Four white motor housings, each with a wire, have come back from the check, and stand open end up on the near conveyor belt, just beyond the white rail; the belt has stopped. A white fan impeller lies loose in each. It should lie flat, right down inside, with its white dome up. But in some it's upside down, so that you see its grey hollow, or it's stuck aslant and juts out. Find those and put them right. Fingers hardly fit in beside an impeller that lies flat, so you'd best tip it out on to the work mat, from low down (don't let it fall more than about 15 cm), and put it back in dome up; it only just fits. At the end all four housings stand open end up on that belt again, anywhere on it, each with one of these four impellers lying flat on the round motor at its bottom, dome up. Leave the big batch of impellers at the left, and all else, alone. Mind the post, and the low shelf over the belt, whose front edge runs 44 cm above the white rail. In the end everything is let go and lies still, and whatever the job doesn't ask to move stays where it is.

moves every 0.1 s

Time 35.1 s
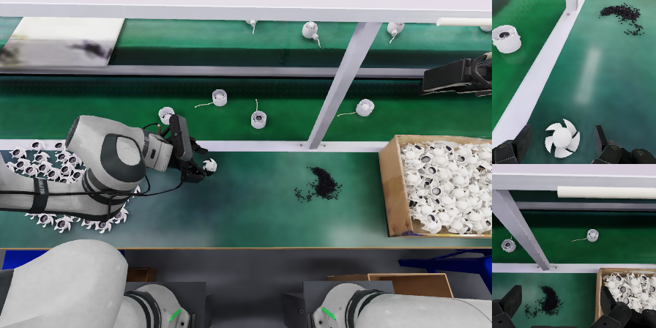C565 R583579319500586552600500498089e568536166 L478672330566573517526499403074e386543259

L503498504
L502499504
L501500503
L499500503
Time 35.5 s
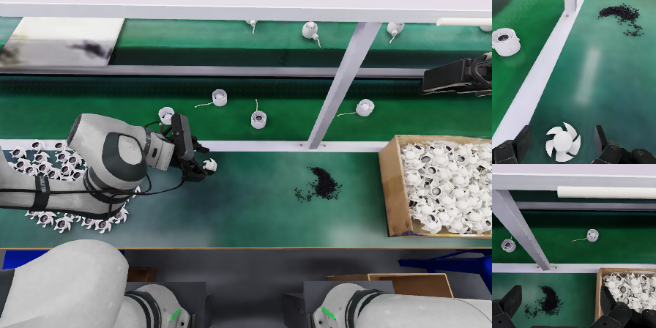C565 R583579319500586552600500498089e568536166 L478672331566573516524499403074e386543260

L499500502
hold
hold
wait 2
L501506499500500500494
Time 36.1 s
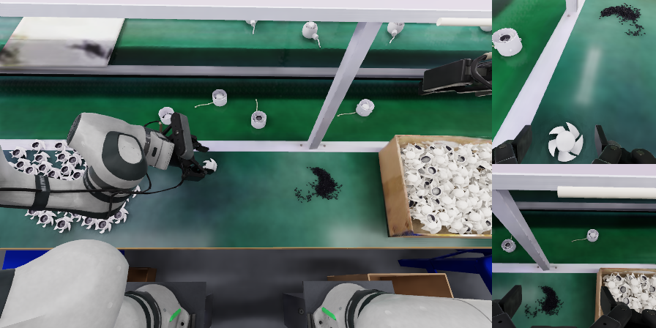C565 R583579319500586552600500498089e568536166 L478672331566573517525500403074e386543260

L501511499500500500494
L502515499500500500495
L502516501
L503513503
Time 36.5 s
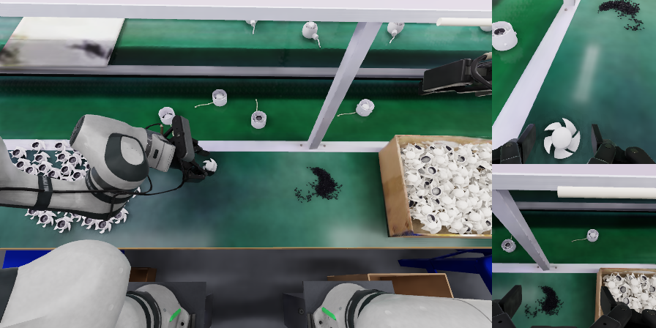C565 R583579319500586552600500498089e568536166 L478675330565574515524499403067e387544262

L503510504
L503507504502499498500
L503505503502499498500
L503504503502499498500
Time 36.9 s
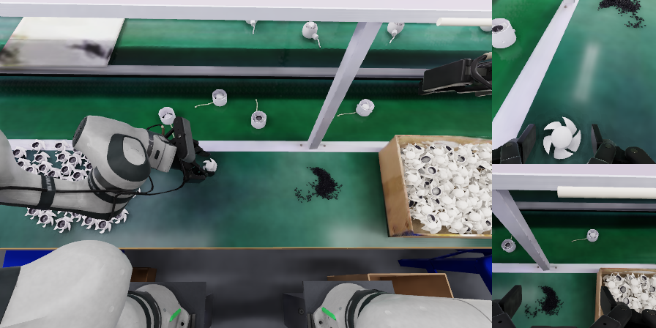C565 R583579319500586552600500498089e568536166 L478676330565574515524498403067e387545263

L503504503502499498500
L503504503502499498500
L503503503
L503502502501499499460
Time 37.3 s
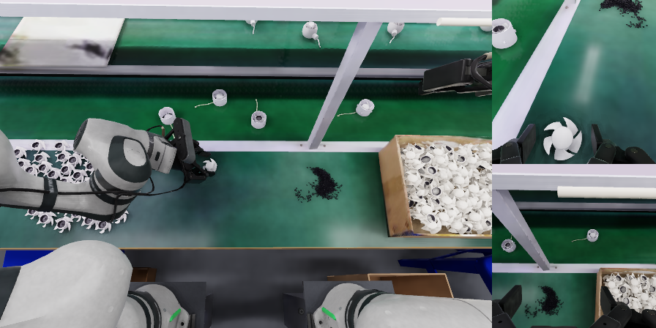C565 R583579319500586552600500498089e568536166 L478677331566573516524499403065e386547264

L502501502501500499460
L500500501501500500460
L499500500500500500460
L498499500500500501460
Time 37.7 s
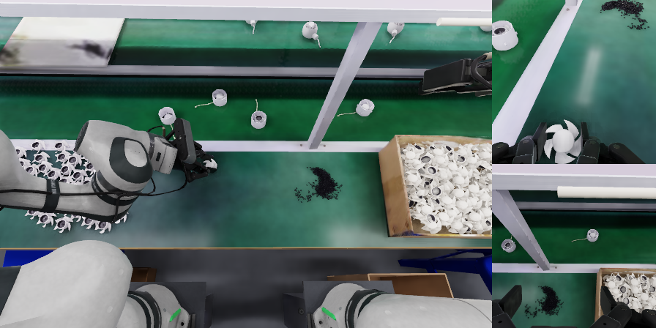C565 R583579319500586552600500498089e568536166 L479677331567572517525500403043e385548264

L498499499500500501460
L498499499500500501460
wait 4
L499486499
L499472499
L491466505499499500490
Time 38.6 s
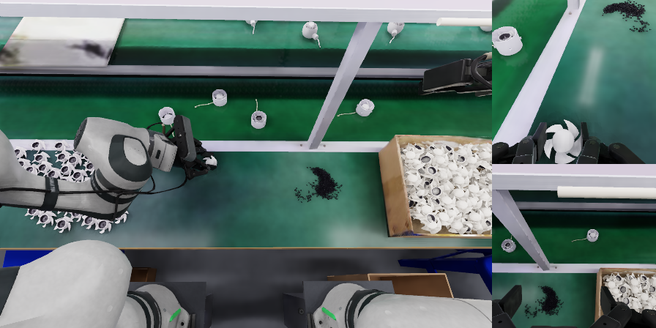C565 R583579319500586552600500498089e568536166 L479675333567572518524502403043e385547263

L481466507498498500490
L470478512496496500490
L464488518496495500490
L462494524496494499490
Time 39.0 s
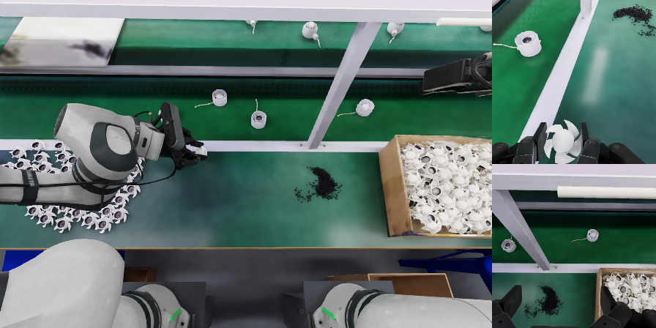C565 R583579319500586552600500498089e568536166 L471668339565573521527504404043e386541256

L475496519496496498490
L475497521496496498490
L473499522496495498490
L468499527496494498490
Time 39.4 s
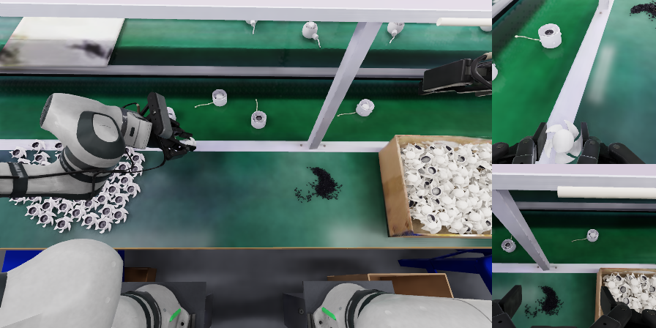C565 R583579319500586552600500498089e568536166 L462667346563574524531504405043e385541255

L475500521496495497490
L474500522496495497490
L474500524496495496490
L470500529497494496490
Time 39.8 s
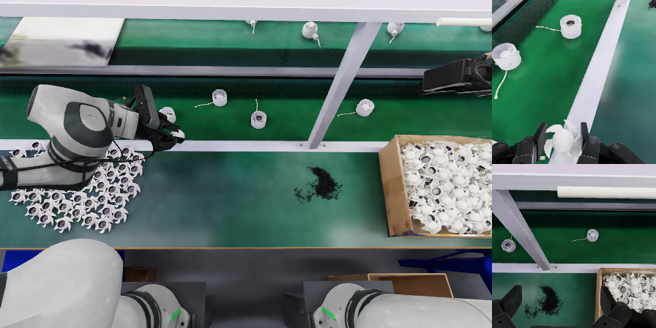C565 R583579319500586552600500498089e568536166 L452667353561574526536504407043e385542255

L478500524497496496490
L479500526497495495490
L479501528497495495490
L475501532497494495490
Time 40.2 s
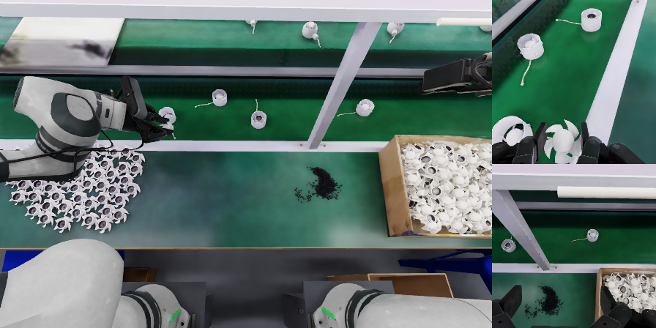C565 R583579319500586552600500498089e568536166 L444667359560575529539504408043e384543255

L474501532497495495490
L477501530497495495490e491519508
L482501526497496494490e491519508
L488502520497496495490
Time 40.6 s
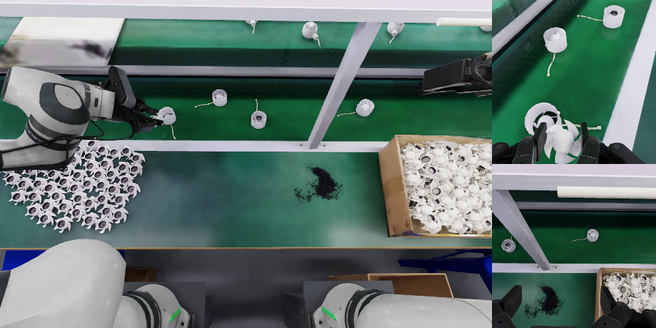C565 R583579319500586552600500498089e568536166 L435667368559574532544504410043e383545257

L491503516497497495490
L493503513497498496490
L495503512497499496490
L496502511497499496490
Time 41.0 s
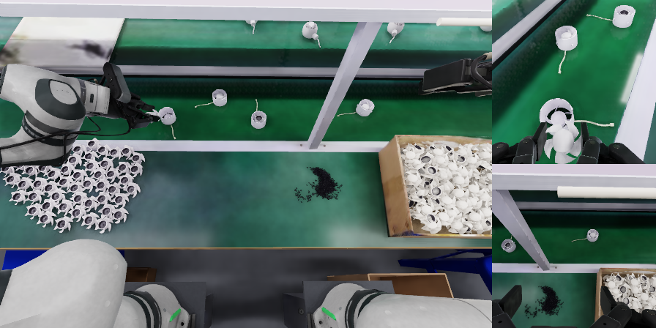C565 R583579319500586552600500498089e568536166 L431667372559574533546503411043e383547258

L496502510497499496490
L498502507498499496490
L498502507498499496490
L498503507497499496490
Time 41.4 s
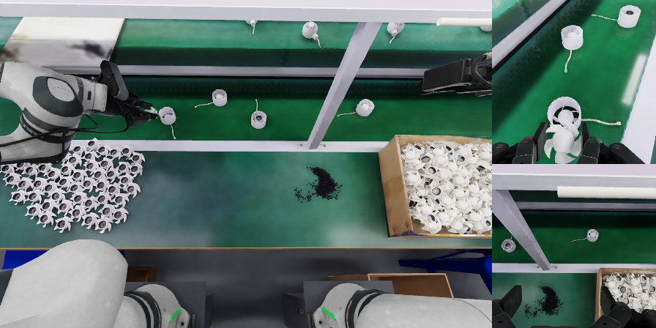C565 R583579319500586552600500498089e568536166 L429667374559574534547503412043e382548259

L499503506497499497490
L501503504497499497490
L503502503497500497490
L503502502497500497490
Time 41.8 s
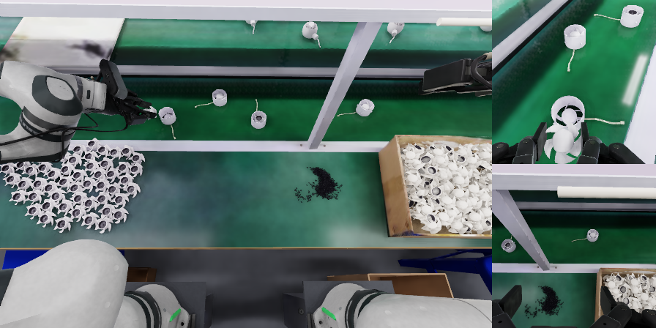C565 R583579319500586552600500498089e568536166 L429667374558574534547503412043e382548259

L503502501497500497490
L503502501497500497490
L502502501498500497490
L502501502
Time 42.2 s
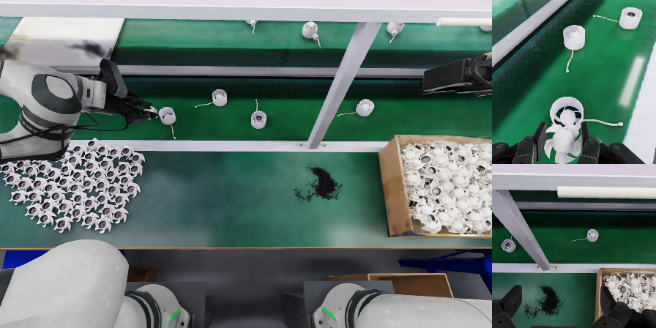C565 R583579319500586552600500498089e568536166 L429668375560573532547500412043e382549260

hold
hold
hold
hold
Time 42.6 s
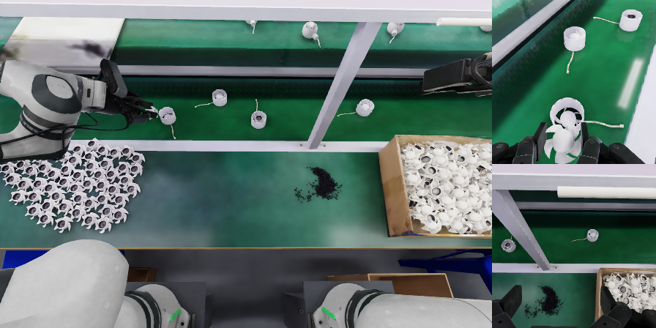C565 R583579319500586552600500498089e568536166 L429668375561573532547499412043e382550260

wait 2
L506500502
L512500505
L518501508
L520501510
L520502512
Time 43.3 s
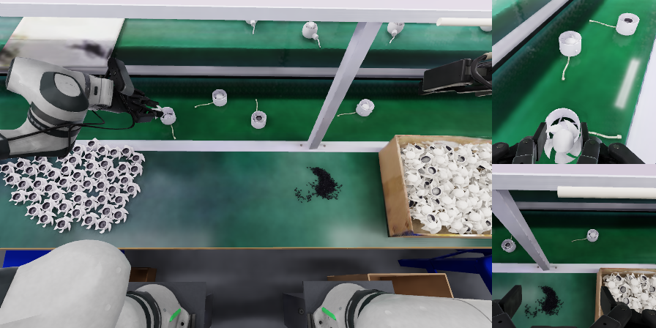C565 R583579319500586552600500498089e568536166 L435668376562573530545498411043e383550263

L517503513
L511503511502497501490
L505503509502497501490
L501504506502497501490
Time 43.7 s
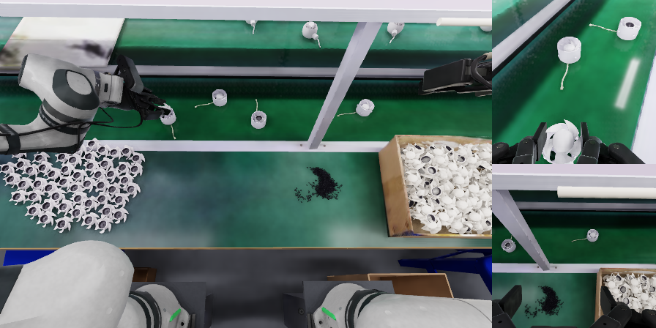C565 R583579319500586552600500498089e568536166 L439668378561573530545499411043e384551265

L499504504
L498504504
L499503504
L499503504
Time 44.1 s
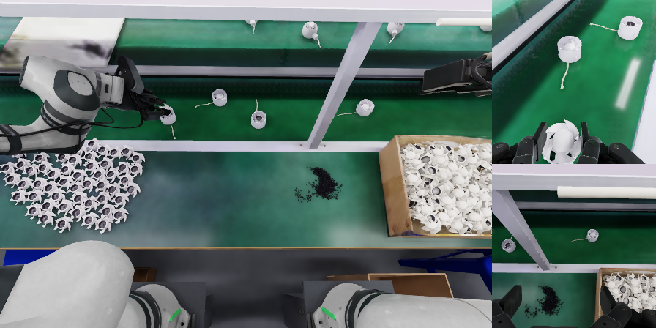C565 R583579319500586552600500498089e568536166 L439669378561573530546499411043e384551266

L499503505
L499503505
L500503503
L501503502
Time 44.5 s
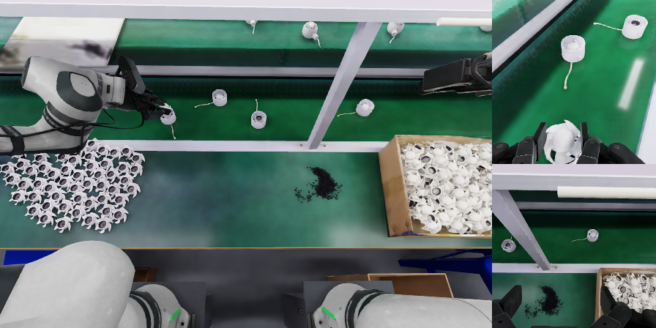C565 R583579319500586552600500498089e568536166 L439669379560573532547500412043e384551266

L501502500
L500502499
hold
L499501499
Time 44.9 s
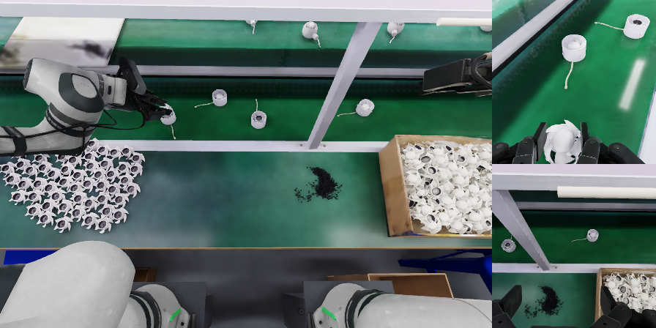C565 R583579319500586552600500498089e568536166 L439670380560573533548500412043e384552267

hold
L500501499
hold
L500501499
L500501500
L500501500
L500501500
L500501500
L500502500
hold
L500502500
hold
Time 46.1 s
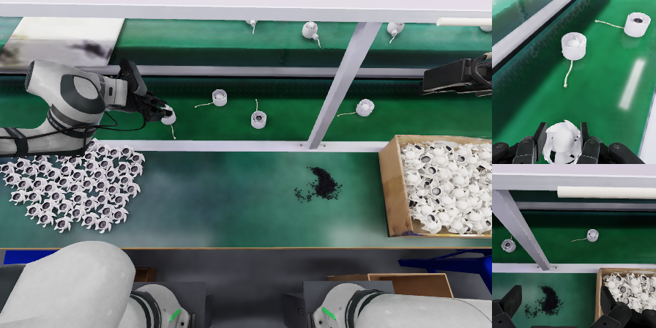C565 R583579319500586552600500498089e568536166 L439671379560573533548500412043e384553267

L500502500
hold
L499502500
L500502501
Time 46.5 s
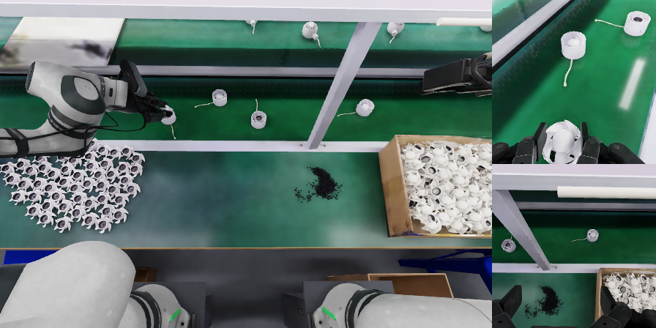C565 R583579319500586552600500498089e568536166 L439672379560573533548500412043e384553267

L500502501
L500503501
L500504501
L500504501
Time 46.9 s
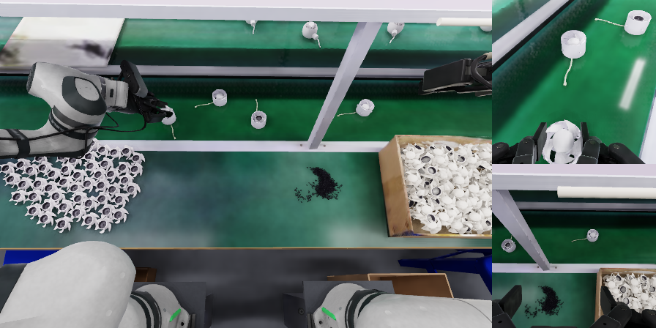C565 R583579319500586552600500498089e568536166 L440673379560573533548500412043e384553268

L500503501
hold
hold
hold
hold
